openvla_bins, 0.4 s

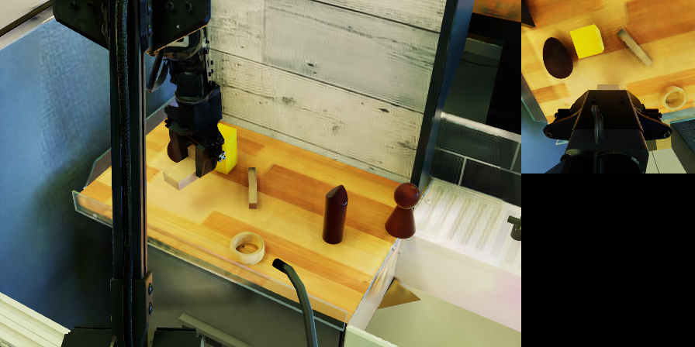R -80 -19 844, 0 75 66, 72 46 -52, 28. Camera 604, 0 -76 -65

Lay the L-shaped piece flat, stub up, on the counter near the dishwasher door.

127 139 134 127 128 128 87
